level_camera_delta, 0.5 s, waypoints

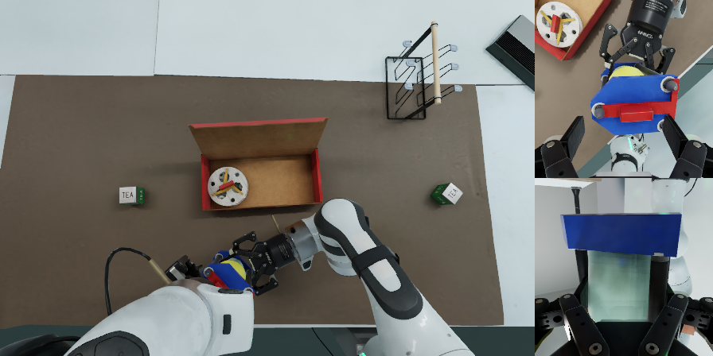R -76 674 -138, -90 -1 -43, 43 2 -90, 75. L -87 534 -130, 5 100 -5, 69 -7 -73, 87. Camera 882, 2 99 15, 100 -2 0

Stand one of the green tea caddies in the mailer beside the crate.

R511499519506507486460 L465456527500491500493
